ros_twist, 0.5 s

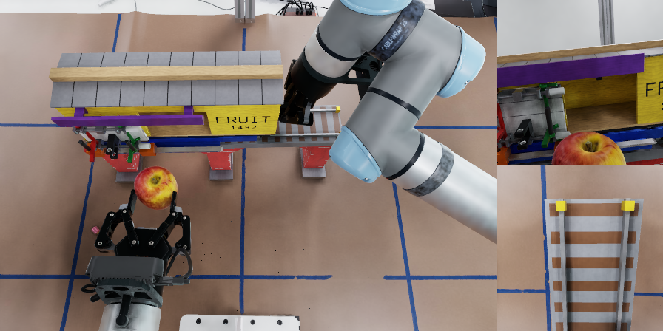R 508 -98 239, -1 26 -97, -100 -2 0, 21. L 328 138 277, 97 -1 -26, -4 -99 -10, 64. Camera 188 -17 806, 35 -1 -94, -1 -100 1

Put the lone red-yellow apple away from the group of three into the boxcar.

right_twist: {linear: {x: 0.000, y: 0.000, z: 0.000}, angular: {x: 0.00, y: 0.00, z: 0.00}}
right_gripper: {position: 0.000}
left_twist: {linear: {x: 0.027, y: -0.016, z: 0.005}, angular: {x: -0.04, y: 0.00, z: 0.02}}
left_gripper: {position: 0.024}
